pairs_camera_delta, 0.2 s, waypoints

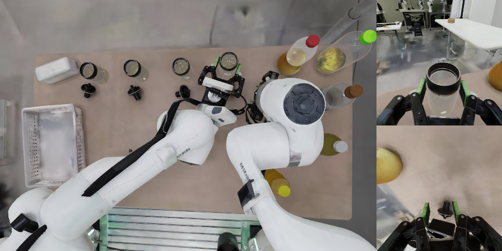R 217 -95 733, 6 -18 98, -31 93 19, 45. L 131 -201 761, 37 -91 21, 93 35 -13, 62. Camera 852, -14 -1 -99

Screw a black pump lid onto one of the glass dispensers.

R: position x=+0 y=+1 z=-1 rotation rx=+0.0 ry=+0.1 rz=-0.1 grip=+1 | L: position x=-14 y=+4 z=-69 rotation rx=-0.2 ry=+0.0 rz=-0.1 grip=-40
